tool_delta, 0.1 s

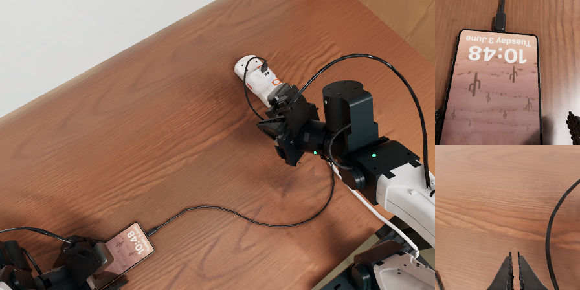R 92 612 294, -68 57 47, 59 5 80, 6. L -218 759 56, 60 71 38, 59 -7 -80, 99. Camera 781, 0 92 39, 100 0 0

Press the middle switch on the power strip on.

R513546490491499514499 L520491467504500504501
